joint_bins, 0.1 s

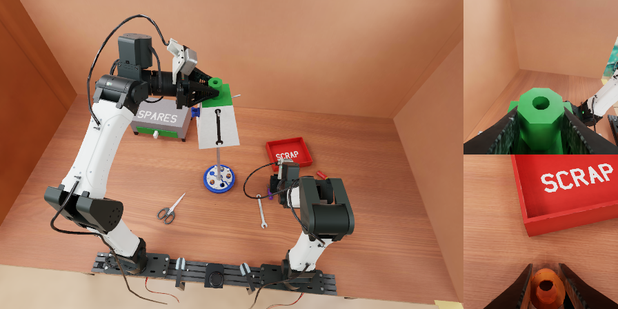R joints 5 100 29 24 0 1, 369 -220 20, 69 4 -73, 6 -100 0, 24. L joints -12 94 115 -46 64 24, 344 29 493, 23 -96 -18, -97 -22 -3, 34. Camera -132 -47 920, 55 3 -83, 9 -100 2

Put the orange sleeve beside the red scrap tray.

128 128 128 128 128 128 38 128 127 127 129 128 127 78
